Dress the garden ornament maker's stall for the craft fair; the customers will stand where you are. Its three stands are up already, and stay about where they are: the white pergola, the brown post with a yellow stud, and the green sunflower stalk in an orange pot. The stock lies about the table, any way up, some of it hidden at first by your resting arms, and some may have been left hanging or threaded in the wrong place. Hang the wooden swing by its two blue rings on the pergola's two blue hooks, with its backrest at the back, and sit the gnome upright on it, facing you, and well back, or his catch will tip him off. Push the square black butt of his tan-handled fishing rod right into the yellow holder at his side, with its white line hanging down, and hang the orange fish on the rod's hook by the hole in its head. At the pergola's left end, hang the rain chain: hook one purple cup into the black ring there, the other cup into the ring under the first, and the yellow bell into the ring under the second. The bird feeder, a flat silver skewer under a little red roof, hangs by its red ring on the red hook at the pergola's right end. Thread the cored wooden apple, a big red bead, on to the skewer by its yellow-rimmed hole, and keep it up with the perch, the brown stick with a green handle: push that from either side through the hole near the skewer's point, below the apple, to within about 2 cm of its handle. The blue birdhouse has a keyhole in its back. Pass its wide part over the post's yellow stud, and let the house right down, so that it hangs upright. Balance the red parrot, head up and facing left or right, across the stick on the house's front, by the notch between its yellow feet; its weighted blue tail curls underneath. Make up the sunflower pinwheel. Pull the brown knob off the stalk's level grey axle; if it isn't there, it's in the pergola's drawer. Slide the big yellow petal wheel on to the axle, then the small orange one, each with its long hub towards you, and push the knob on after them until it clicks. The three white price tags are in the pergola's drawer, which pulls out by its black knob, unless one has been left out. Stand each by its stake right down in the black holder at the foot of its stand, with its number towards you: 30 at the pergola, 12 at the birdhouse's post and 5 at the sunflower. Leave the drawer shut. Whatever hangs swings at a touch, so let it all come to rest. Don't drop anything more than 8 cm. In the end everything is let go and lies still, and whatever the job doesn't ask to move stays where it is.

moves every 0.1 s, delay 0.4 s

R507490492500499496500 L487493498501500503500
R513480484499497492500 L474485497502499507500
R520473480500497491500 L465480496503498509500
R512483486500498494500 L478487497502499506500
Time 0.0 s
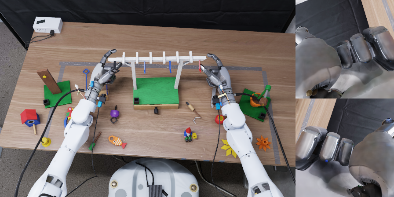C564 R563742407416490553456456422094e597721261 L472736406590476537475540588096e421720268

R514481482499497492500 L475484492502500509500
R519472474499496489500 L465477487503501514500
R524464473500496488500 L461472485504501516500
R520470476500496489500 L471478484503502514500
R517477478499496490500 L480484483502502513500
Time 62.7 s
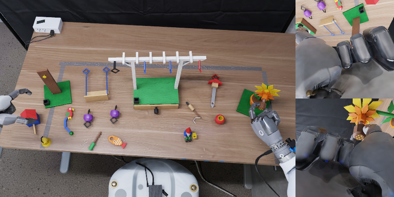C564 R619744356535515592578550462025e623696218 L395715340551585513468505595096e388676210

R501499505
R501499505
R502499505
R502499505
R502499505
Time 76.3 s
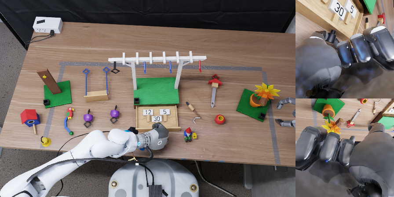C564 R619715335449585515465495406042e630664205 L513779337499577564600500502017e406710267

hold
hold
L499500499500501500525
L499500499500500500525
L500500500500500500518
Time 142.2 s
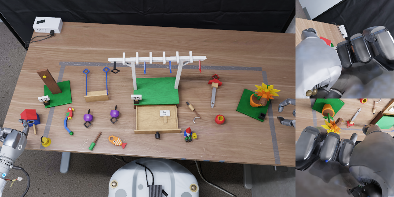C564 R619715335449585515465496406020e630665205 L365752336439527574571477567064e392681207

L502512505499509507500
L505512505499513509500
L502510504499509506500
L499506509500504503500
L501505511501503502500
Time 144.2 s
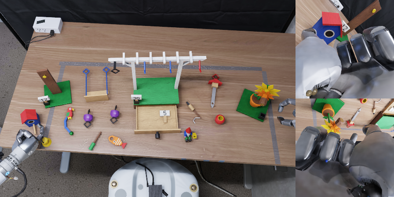C564 R619715335449585515465496406020e630665205 L372771343466517592594499535064e392697230

L497500510499501501500
L496500518
L496498517
L498500515
L498502513
L498502513e499501513
L499501511e498499512
L500502508
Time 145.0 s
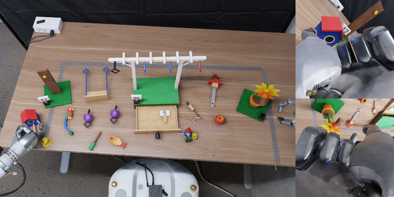C564 R619715335449585515465496406020e630665205 L370771348466517593594500534064e392697234

L500501507
L499501507
L499502506
L500502506
L500502504
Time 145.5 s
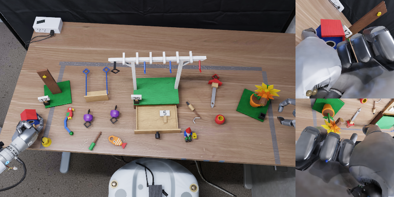C564 R619715335449585515465496406020e630665205 L370771353466517593594500534064e392699240

L501501502
L501502499
L502502499
L502502499
L502502499
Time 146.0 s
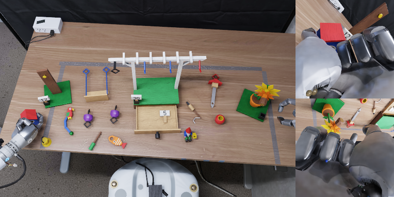C564 R619715335449585515465496406020e630665205 L369771356466517593594500534064e393700242

L501502499
L501502499
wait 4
L500500500500500501460
L500500500500500501460
L500499500500500500460
L500500500500500500460
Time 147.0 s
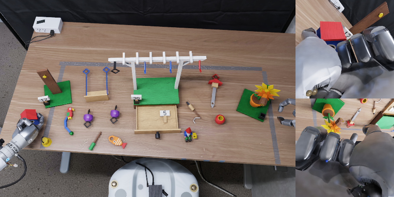C564 R619715335449585515465496406020e630665205 L369772356466517593594500534064e393700242

L500500500500500500460
hold
hold
hold
hold
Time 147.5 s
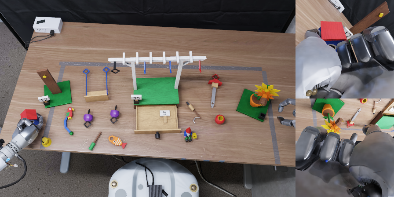C564 R619715335449585515465496406020e630665205 L369772356466517593594501534049e391697241

L502479502
L504459503
L516452512500503501490
L527461517499506501490
L533466522499507500490
L531465526500506500490
L532465528500505500490
L532464528500505500490e497488502
L532464528500506500490e499495501
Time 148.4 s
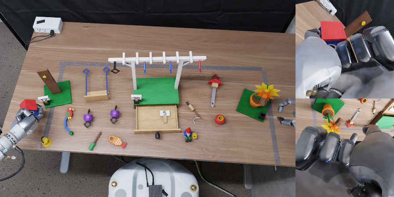C564 R619715335449585515465496406020e630665205 L377753362470517594595501530049e385682238

L529459529501505499490
L518470521502503499490
L508485509e500501501
Le501505497
L500497502
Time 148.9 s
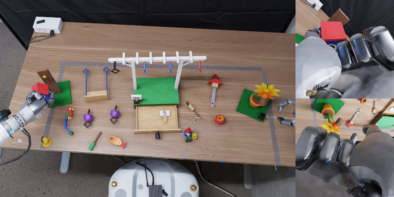C564 R619715335449585515465496406020e630665205 L391740373478519596597501523049e383675240

L500495503
L500497502
L500498501
hold
hold
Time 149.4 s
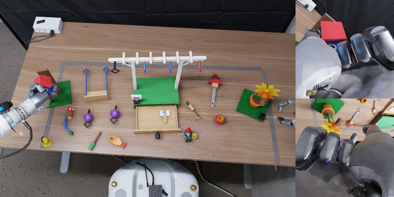C564 R619715335449585515465496406020e630665205 L395734377480518596598501521049e382674242

L499499503
L499499506501500498490
L498500506e503515501
L498500506500501499490e504519500
L497498508
L496496509501500498490
L497499504
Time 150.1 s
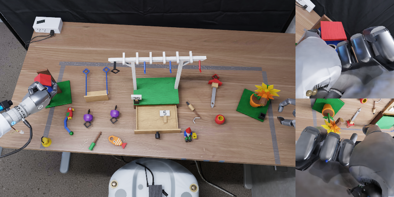C564 R619715335449585515465496406020e630665205 L395734378481518596598499520049e383676243

L498501501e502506499
Le501505498
hold
hold
hold
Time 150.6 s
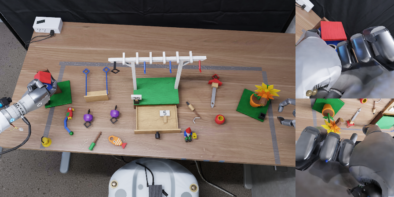C564 R619715335449585515465496406020e630665205 L394734380482518597598497519049e384680244

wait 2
L500500501
L500500502
L499501503
L498501504e503508501
L498501504e503509501
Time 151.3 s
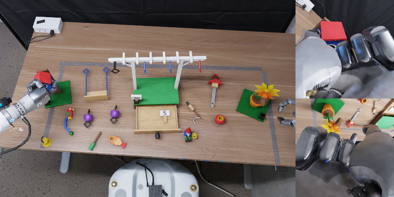C564 R619715335449585515465496406020e630665205 L394734381481518597598497520049e384682244

L497498505
L497498505
L500500500
L500500500
hold
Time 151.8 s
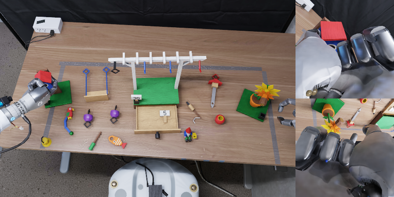C564 R619715335449585515465496406020e630665205 L394734382482518597598497519049e385684244

hold
hold
L500501497
L501501494
L501501493
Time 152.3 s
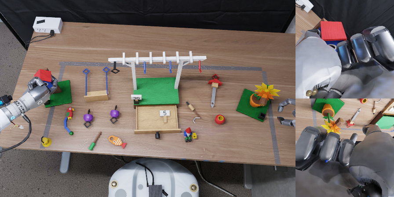C564 R619715335449585515465496406020e630665205 L395733383482518597598497519049e385684244

L501501496
L500501498
hold
hold
L499501500
L498501501500501500490
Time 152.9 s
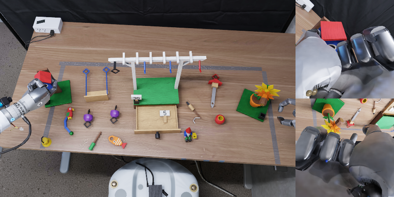C564 R619715335449585515465496406020e630665205 L395734381481518597598497519049e385683243

L498501502
L498500504
L499499505
L498499505
L498499505
L498500505
L499500504
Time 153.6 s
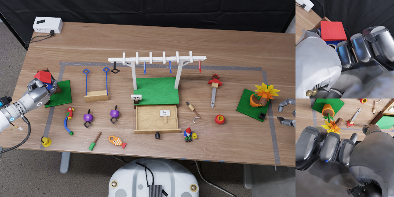C564 R619715335449585515465496406020e630665205 L394734382482518597598497519049e385684244

L498500504
L498500504
L498500505
L499500503
hold
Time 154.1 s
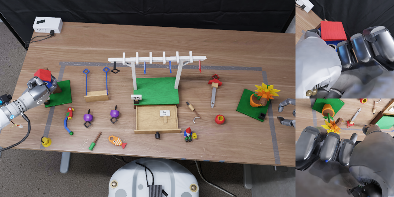C564 R619715335449585515465496406020e630665205 L394734384482518597598497519049e385685246

hold
hold
L499503500
L500505500
L500505500
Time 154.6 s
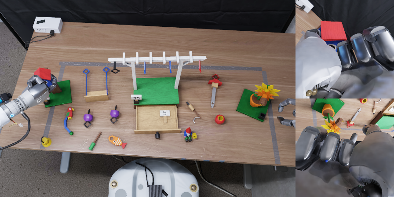C564 R619715335449585515465496406020e630665205 L393734385482518597598497519049e385685247

L500504500
L500504500
L500505500
L500505500
L500504501
L500504501
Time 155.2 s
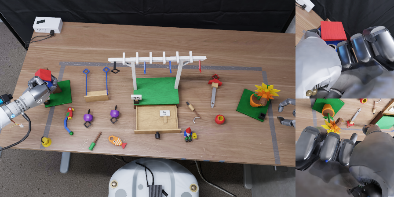C564 R619715335449585515465496406021e630665205 L393736385482518597598497519049e386686248

L500504501
L500503500
L500500500
hold
hold
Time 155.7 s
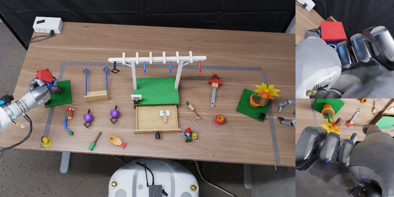C564 R619715335449585515465496406021e630665205 L393738385482518597598497519049e387688248

hold
L500500500500500500515
L500500500500500500515
L500500500500500500515
hold
hold
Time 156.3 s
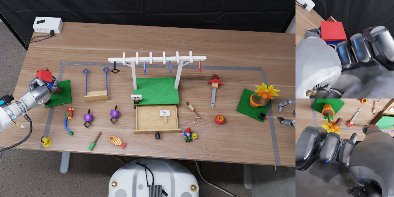C564 R619715335449585515465496406021e630665205 L393738385482518597598497519049e387688249

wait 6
L503503486
L507505471
L510510461
L507510472
L507514478493500499500
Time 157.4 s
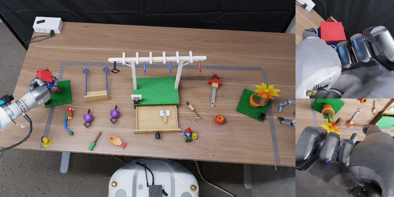C564 R619715335449585515465496406021e630665205 L393738385482518597598497519060e386687248

L510516480487500497500
L514518481483501497500
L515520483481502497500
L515520485481502497500
L514519487481502497500
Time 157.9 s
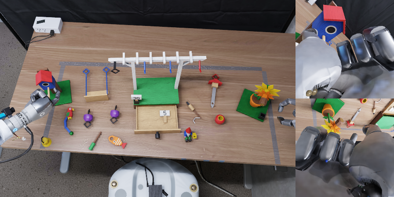C564 R619715335449585515465496406021e630665205 L397743371482526595598496520060e385682239

L515519487481502496500e498495514
L514519488481502496500e499498516
L515516491482501496500
L513515492482501497500
L511517491482501497500
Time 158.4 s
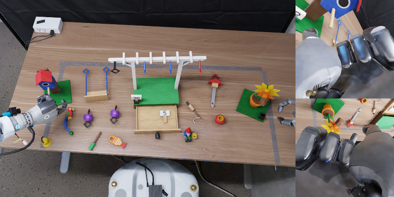C564 R619715335449585515465496406021e630665205 L403754363486558580598498518060e382673243

L508516492483501498500e502512524
L504509498489501499500e504521514
L507503509496500497500
L504504510498500498500
L503509506
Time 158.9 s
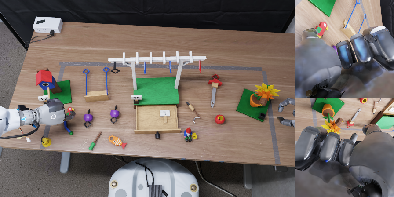C564 R619715335449585515465496406021e630665205 L409764355490582556598500517060e383672253

L503507505499500499500
L503507503498500499500
L502507503
L502506504498500499500
L502507503
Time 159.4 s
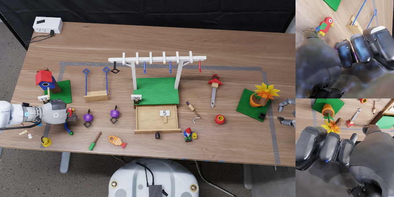C564 R619715335449585515465496406021e630665205 L411768357492586551599499517060e384679258

L502503503
L502501502
hold
hold
hold
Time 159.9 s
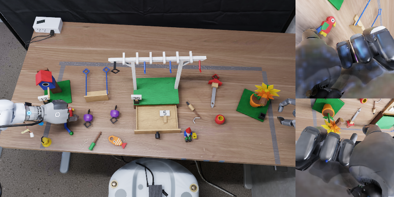C564 R619715335449585515465496406021e630665205 L411771357493587548598498517060e386682261

hold
L500503502500499500479
L499505503499499499479
L499507504499499499491
L500506505
L501506505
L500506504500499499500
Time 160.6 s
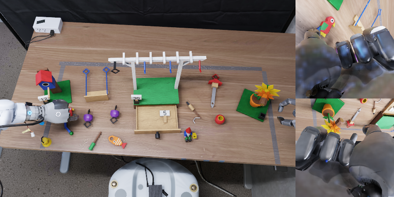C564 R619715335449585515465496406021e630665205 L411771358493587548598498518044e386682261

L500505504
L500505504
L500505505
L501506505e501498507
L500506505e500497507
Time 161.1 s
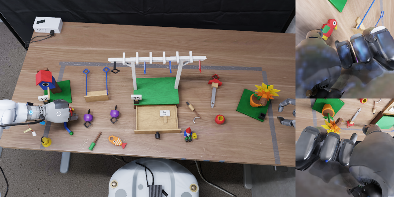C564 R619715335449585515465496406021e630665205 L411775360493588547598497519039e388685264

L497507504
L497506504
L501505505
L501504504
L500503503
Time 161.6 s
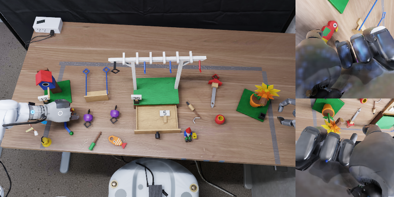C564 R619715335449585515465496406021e630665205 L410778361493588547598497519039e389686267

L500503503
L500503503e499496505
L501503503e499495506
L497504502
L497504502
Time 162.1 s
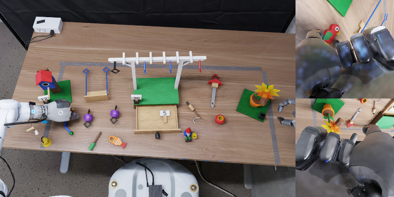C564 R619715335449585515465496406021e630665205 L410780363493588547598497519039e390688269

L499502502
L500500500
L500500500
hold
hold
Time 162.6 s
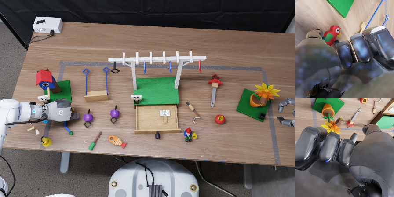C564 R619715335449585515465496406021e630665205 L410782364494588547598497519039e390687270

hold
L500500500500500500460
L500500500500500500460
L500500500500500500482
L500500500500500500482
L500500500500500500482
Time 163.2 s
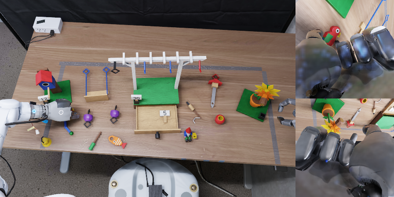C564 R619715335449585515465496406021e630665205 L410782364494588547598497519021e390687270

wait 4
L498480496
L497459493
L493460491500492501490
L492474487500485502490
L493488476498483502490
L493492472497483502490
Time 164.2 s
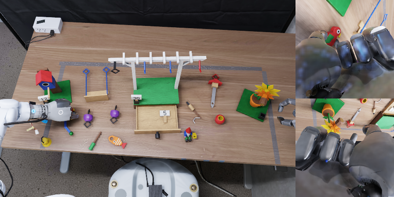C564 R619715335449585515465496406021e630665205 L411777363494588547598496520021e389684268

L492496471497484503490
L494494472498481501490e501516448
L493491475499477501490e503530440
L490490474499474500490e506534439
L487491480500475500490
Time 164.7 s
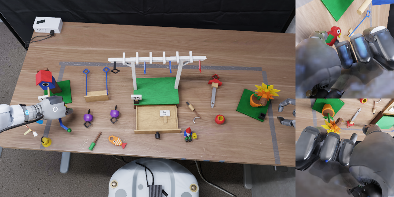C564 R619715335449585515465496406021e630665205 L408765359482587545590497543021e382668255

L493495488500480499490
L497500494500482499490
L496504496501482500490
L497508498501482500490
L499512499500482500490
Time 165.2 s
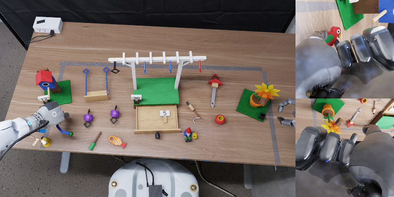C564 R619715335449585515465496406021e630665205 L404763350466588534570500572021e384678236

L500512502500484499490
L501511505500487499490
L500509505500489500490
L502504504501494499490
L503503504501496499490
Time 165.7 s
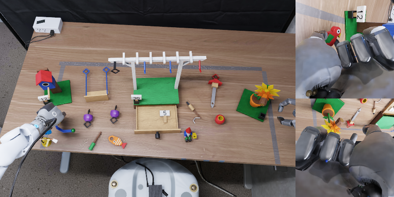C564 R619715335449585515465496406021e630665205 L400767349455587520541500591021e387686228

L499505504501494500490
L499506504500493500490
L501506503500493500490
L501505505501493500490
L502503504501496499490
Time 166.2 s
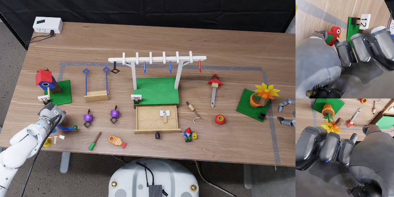C564 R619715335449585515465496406021e630665205 L399770350453587514529500596021e389691229

L502501502
L500499502
hold
hold
hold
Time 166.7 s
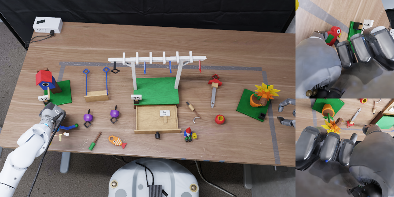C564 R619715335449585515465496406021e630665205 L399773351452587509520500598021e391695229

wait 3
L500503500
L500506500
L500508499501499500490
L500507499
L501507499
L501508499501499499490
L500508500
L500507499
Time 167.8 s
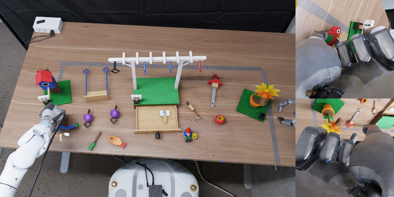C564 R619715335449585515465496406021e630665205 L399774352452587510519499598021e392696229

L500507500501499500490
L500507500
L501509499501499500490
L501507499
L501505500
